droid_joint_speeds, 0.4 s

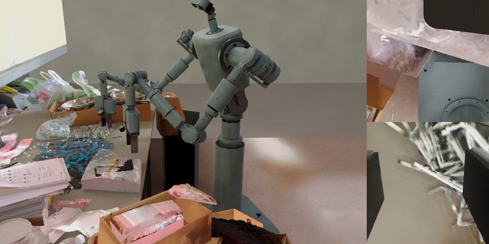R joints 150 -72 -88 -70 13 113 -45, 583 -453 69, 0 0 -100, 60 -80 0, 46. L joints -143 -92 136 -99 -27 123 -57, 545 186 190, 1 1 -100, 1 -100 -1, 88. Base. Head -6 55. Camera 791 1600 821, -31 -89 -34, -95 33 0

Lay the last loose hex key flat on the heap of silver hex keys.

[-0.22, -0.32, 0.18, -0.35, -0.32, 0.12, 1.05, 0.47, 0.04, 0.02, -0.01, -0.15, -0.02, 0.10, -0.05, 0.00, 0.000, 0.000, 0.000, 0.00, 0.00]
